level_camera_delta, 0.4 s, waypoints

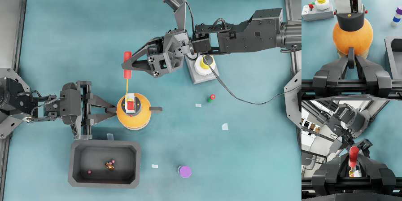R -36 550 201, -94 31 -13, 16 77 62, 15. L -95 716 118, 89 45 6, 6 3 -100, 10. Camera 781, 2 98 20, 100 -2 0

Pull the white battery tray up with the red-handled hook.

R501509504501501498485 L500500500500500500490
